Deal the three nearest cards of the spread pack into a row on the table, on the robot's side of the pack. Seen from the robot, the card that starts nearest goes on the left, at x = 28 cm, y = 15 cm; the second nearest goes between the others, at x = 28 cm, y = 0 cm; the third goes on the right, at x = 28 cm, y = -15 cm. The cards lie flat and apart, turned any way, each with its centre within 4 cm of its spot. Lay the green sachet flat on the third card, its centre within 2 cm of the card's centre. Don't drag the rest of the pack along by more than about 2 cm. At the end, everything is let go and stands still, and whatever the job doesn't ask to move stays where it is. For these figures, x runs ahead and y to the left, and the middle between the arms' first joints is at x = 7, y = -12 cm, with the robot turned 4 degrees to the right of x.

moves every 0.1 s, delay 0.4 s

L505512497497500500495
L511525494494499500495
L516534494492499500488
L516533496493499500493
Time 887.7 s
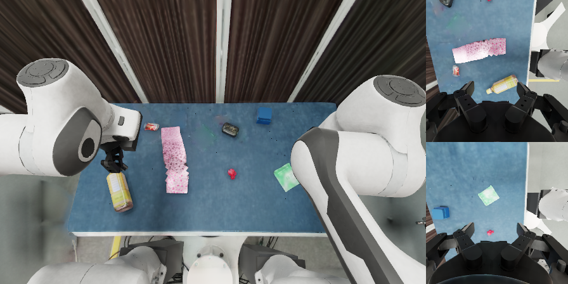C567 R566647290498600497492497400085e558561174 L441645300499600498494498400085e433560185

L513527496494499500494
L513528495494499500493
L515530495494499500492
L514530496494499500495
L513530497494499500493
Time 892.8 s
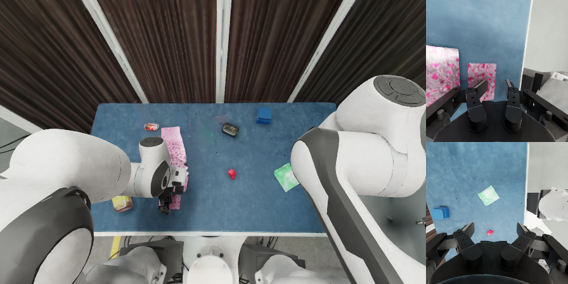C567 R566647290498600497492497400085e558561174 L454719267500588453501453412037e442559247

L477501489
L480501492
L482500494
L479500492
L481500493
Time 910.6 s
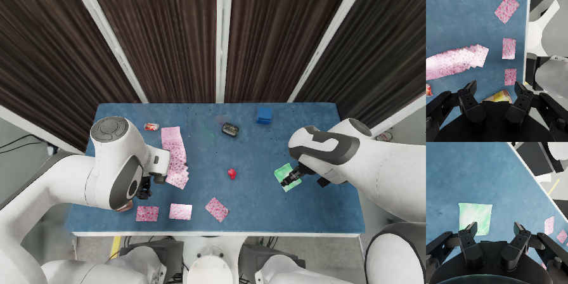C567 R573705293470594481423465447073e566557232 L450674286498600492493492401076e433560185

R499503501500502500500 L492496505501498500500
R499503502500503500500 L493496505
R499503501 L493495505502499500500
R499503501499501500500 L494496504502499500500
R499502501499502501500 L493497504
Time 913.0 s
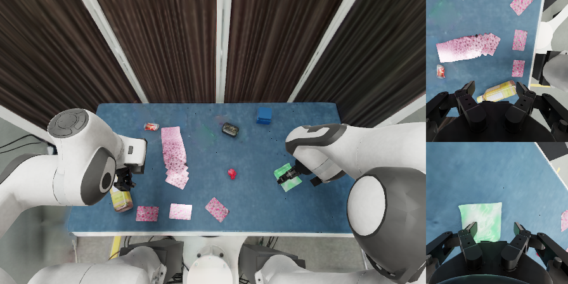C567 R575718296467593482419462456073e569563247 L439668293500600500500500400082e435562181

R480499491500496499500
R478499490500496499500
R479500489500497499500
R480500489500497500500
R480500490501496500500
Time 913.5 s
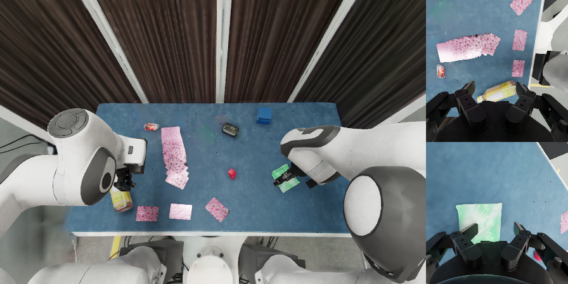C567 R569719294467592481420462453073e568563247 L439668293500600500500500400082e435562181

R479499490501496500500
R479500490500496499500
R479500490500497499500
R479500490500497500500
R479499489500496500500
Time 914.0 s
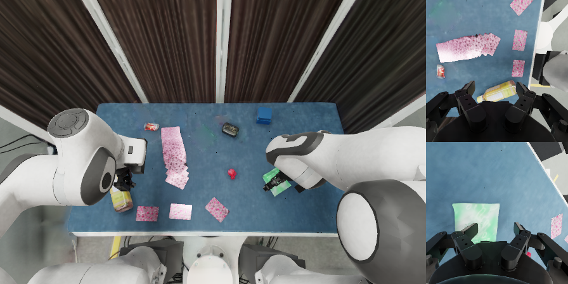C567 R558719289469593479424462447073e564561245 L439668293500600500500500400082e435562181

R480499490500496500500
R480500491501497499500
R480500489501497500500
R480500488500496500500
R479499490500496500500
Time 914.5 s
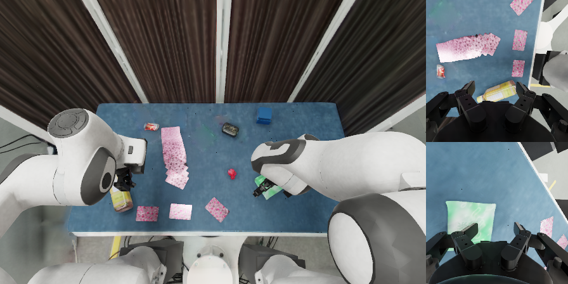C567 R547719285470592476428462442073e560560243 L439668293500600500500500400082e435562181

R480500491500497499500
R479500490500497499500
R480500489500496499500
R480499490500496500500
R480500490500497500500
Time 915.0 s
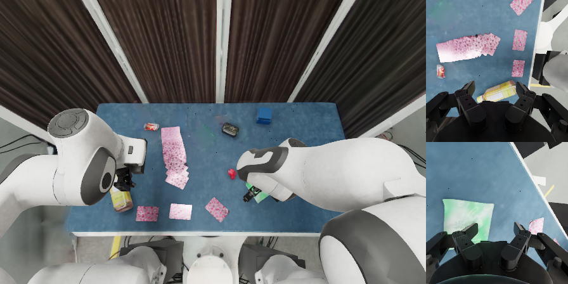C567 R536719280472593475432462438073e556560241 L439668293500600500500500400082e435562181

R480500490501497500500
R480500490501496499500
R481500489500496499500
R484500492
R488500494500498500500
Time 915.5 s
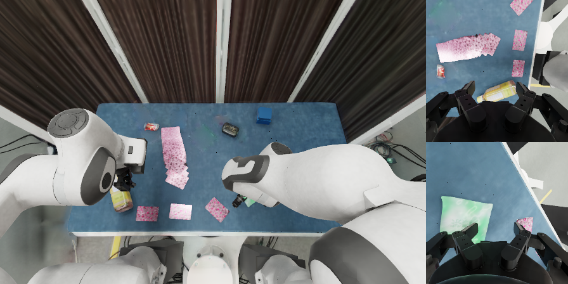C567 R526719275474592473436462433073e552559240 L439668293500600500500500400082e435562181

R494493497
R498486499
R507483506500501500500
R514487510
R516493512500502499500
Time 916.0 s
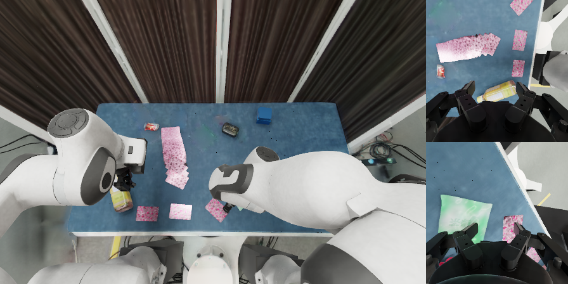C567 R518719272475593471440462430073e550559238 L439668293500600500500500400082e435562181

R510496508
R505494505
R506494504
R508494506500501500500
R507496505
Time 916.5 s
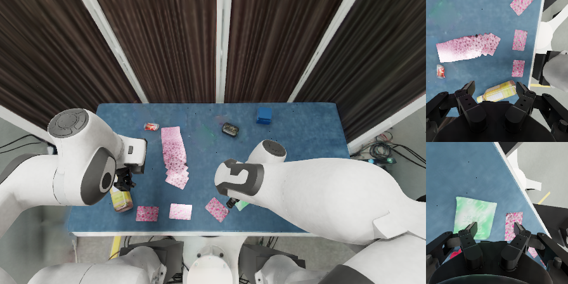C567 R522713276475593472438463431073e552557233 L439668293500600500500500400082e435562181

R506496504
R505496504
R506495505500501500500
R505497503
R503498500
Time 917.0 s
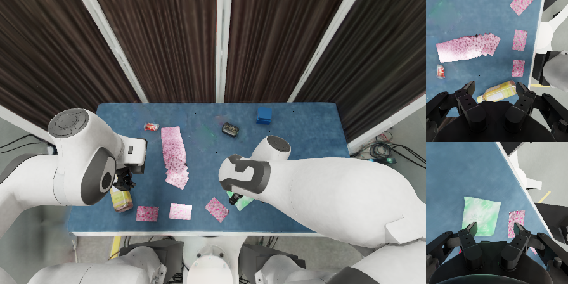C567 R524711279474593473437462432073e553557232 L439668293500600500500500400082e435562181

hold
hold
hold
R506502502500505499500
R510506504500512499500
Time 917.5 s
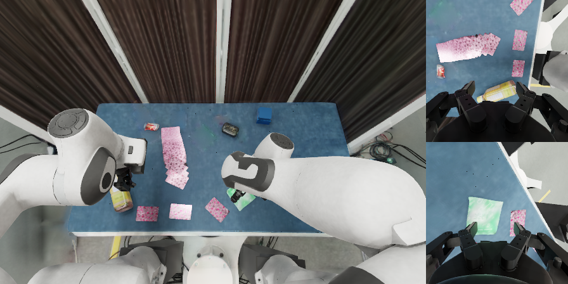C567 R526710280474593473437462432073e554557232 L439668293500600500500500400082e435562181

R510510505500514500500
R507513504500512501500
R502514503501506500500
R500514502
R499512501
R498509502
R500506502
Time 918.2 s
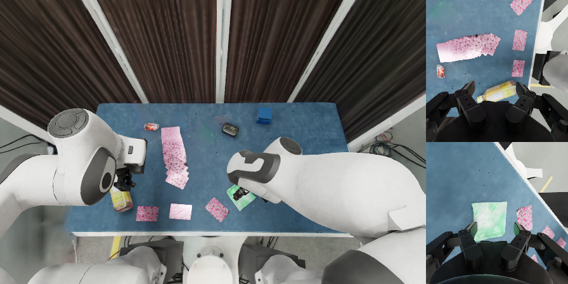C567 R530715281470593478425463446073e554558235 L439668293500600500500500400082e435562181

R500504501
R497503499
R494502497500499500500
R490502494500497500500
R489501493500497500500
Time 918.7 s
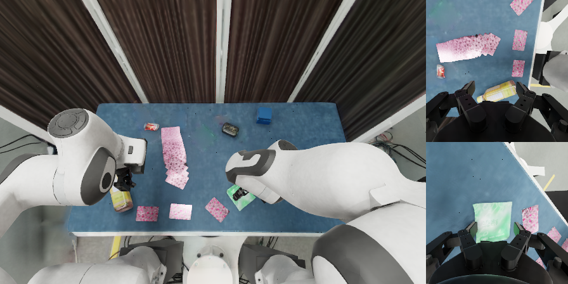C567 R529718282470593478425463446073e554559240 L439668293500600500500500400082e435562181

R488501492500497500500
R488501492
R488501492500497500500
R488501492500497500500
R488501492500497500500
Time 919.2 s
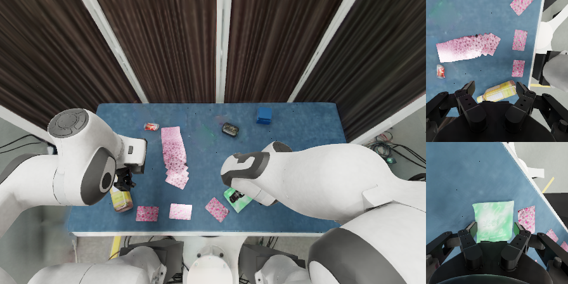C567 R525719279471593477427463442073e552559240 L439668293500600500500500400082e435562181

R488501492500497500500
R488501492
R488501492500498500500
R488501492500497500500
R488501492500497500500
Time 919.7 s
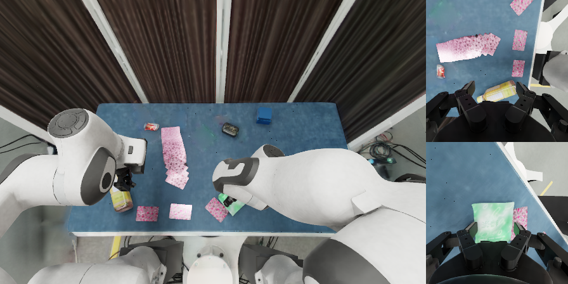C567 R519719276472593475431463438073e550559239 L439668293500600500500500400082e435562181

R488501493500497499500
R488502493500497499500
R489502493500497500500
R491502494
R493502496
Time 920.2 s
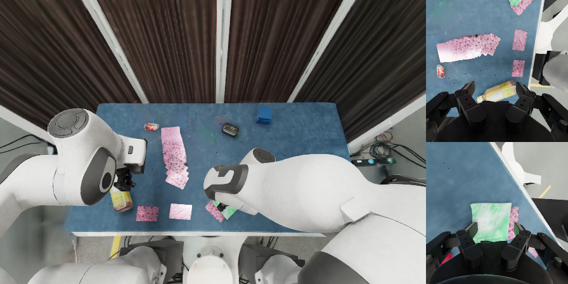C567 R513718272473593474434462435073e548559238 L439668293500600500500500400082e435562181

R492503496
R492504496
R492504496
R493504495
R493504495
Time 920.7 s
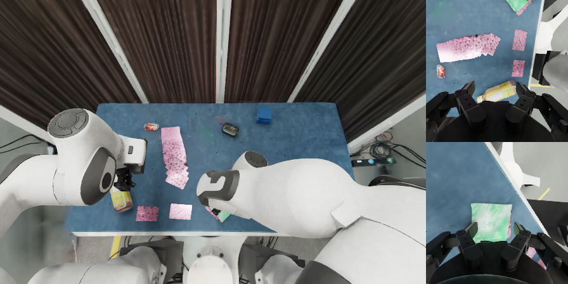C567 R508719269474593473436462433073e546560238 L439668293500600500500500400082e435562181

R493504495
R494504496
R496499498
R498494499
R499487499
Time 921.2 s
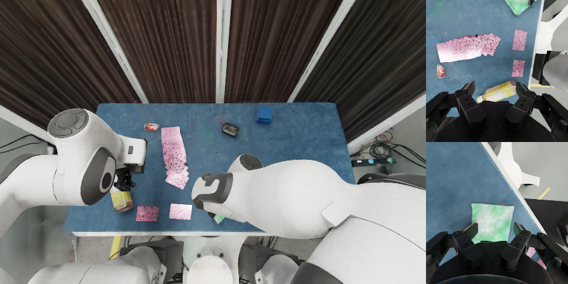C567 R505720267474593473436462433073e545560238 L439668293500600500500500400082e435562181

R501483499
R501477499
R501473500
R501481500
R502494499
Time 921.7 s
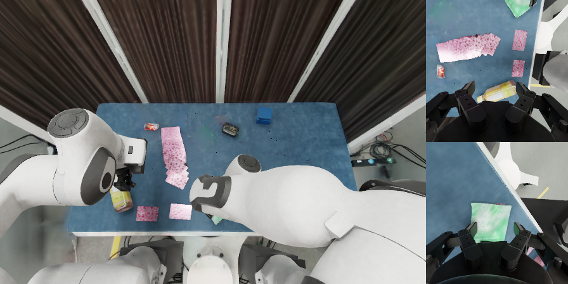C567 R504716267473593473436462433073e546558234 L439668293500600500500500400082e435562181

R502504499
R501503501
hold
hold
hold
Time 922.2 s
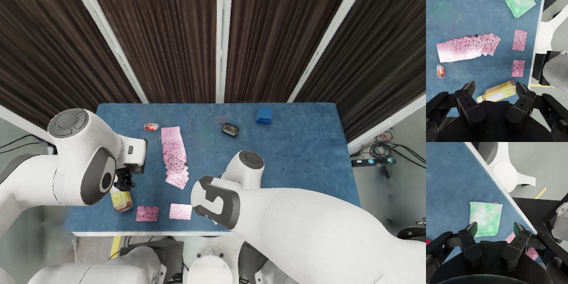C567 R504709266474593473436462433073e549555223 L439668293500600500500500400082e435562181

hold
R506482507
R513465513
R518448518500500500507
R519448516499499499507
R517455515499499499509
R516459515
